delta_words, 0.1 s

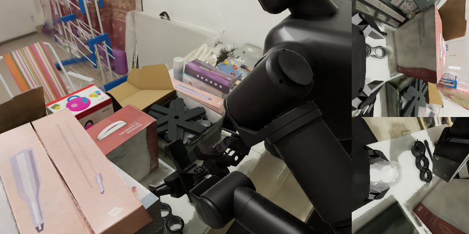R 83 813 599, -54 82 -19, -33 0 94, 66. L -40 699 549, -54 60 59, 74 1 67, 107. Camera 830, 0 64 77, 100 0 0

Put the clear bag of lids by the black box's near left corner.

R close 7
